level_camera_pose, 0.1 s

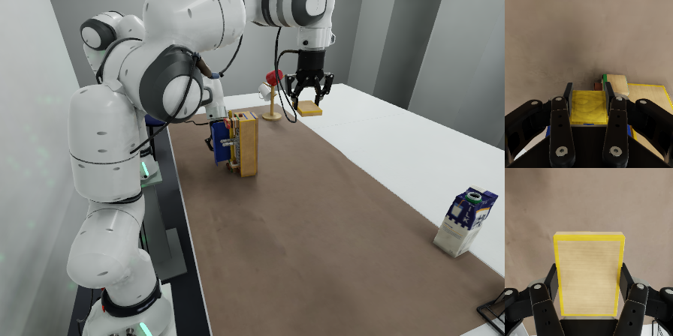R 164 279 803, 0 100 0, 98 0 17, 64. L -134 601 1064, 14 91 -40, 93 2 37, 39. Camera 647, 0 53 85, 100 0 0
R541570451500600500598500517064 L467650516514591460593502537039

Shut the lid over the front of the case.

R541570451500600500598500517024 L467650516513591461593502537000
